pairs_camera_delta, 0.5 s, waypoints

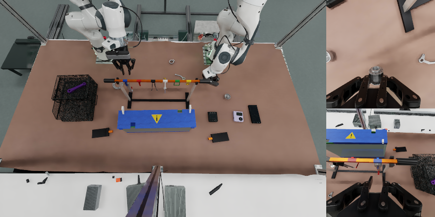R -234 -228 842, 0 69 73, -100 1 -1, 36. L 379 -236 1111, 5 18 98, -91 -40 12, 29. Camera 1050, 0 -31 -95

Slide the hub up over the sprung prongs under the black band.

R: position x=+54 y=+7 z=-6 rotation rx=+16.4 ry=-0.2 rz=+0.4 grip=+1 | L: position x=-72 y=+22 z=-23 rotation rx=-14.8 ry=-3.3 rz=-2.7 grip=-29
